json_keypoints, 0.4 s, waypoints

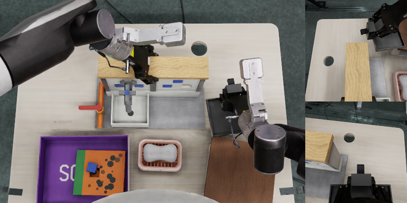R 402 -210 163, 66 7 -75, 12 -99 1, 38. L 463 -4 197, -1 -49 -87, -100 1 0, 55. Camera 145 -1 1092, 25 0 -97, -1 -100 0
{"right": {"points": [322.8, -218.2, 252.2, 399.1, -181.4, 162.4, 405.8, -238.9, 163.1]}, "left": {"points": [464.1, 55.1, 301.1, 425.7, -3.3, 196.6, 501.0, -4.4, 196.6]}}

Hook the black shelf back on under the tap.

{"right": {"points": [297.8, -142.4, 253.7, 378.3, -123.6, 163.8, 376.1, -168.9, 163.8]}, "left": {"points": [464.2, 55.2, 301.1, 432.0, -3.4, 196.6, 494.7, -4.2, 196.6]}}
